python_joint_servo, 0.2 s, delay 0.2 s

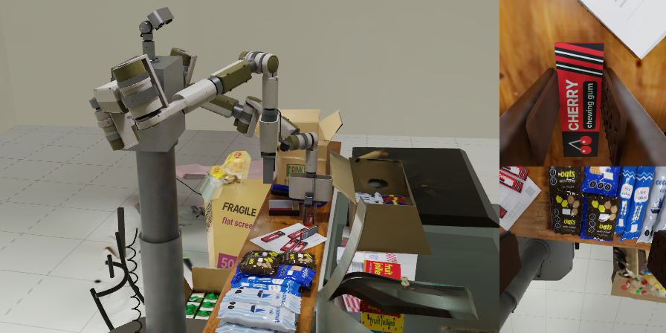R joints 21 36 -107 -73 -102 -126, 427 -376 334, 0 1 -100, 1 -100 -1, 84. L joints 18 102 -45 -75 80 40, 547 14 14, 0 0 -100, -99 14 0, 26. Camera 517 -1777 865, -10 93 -34, 99 10 0
right.servo_j([0.373, 0.626, -1.874, -1.267, -1.781, -2.193])
right.gripper.move(0.084)
left.servo_j([0.308, 1.778, -0.779, -1.312, 1.404, 0.700])
left.gripper.move(0.026)

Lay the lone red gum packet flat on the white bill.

left.servo_j([0.232, 1.754, -0.849, -1.368, 1.453, 0.659])
left.gripper.move(0.019)
